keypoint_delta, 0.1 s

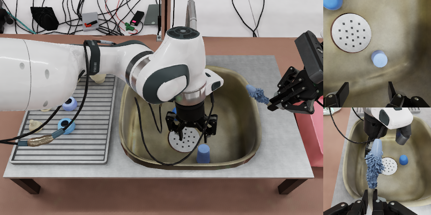R 281 556 386, -57 82 0, 1 0 100, 12. L 94 712 371, 15 97 -20, 96 -19 -21, 70. Camera 873, 0 83 56, 100 0 0

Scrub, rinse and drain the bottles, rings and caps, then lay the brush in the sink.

R500500500500500512500500488 L547539514488510501475495496
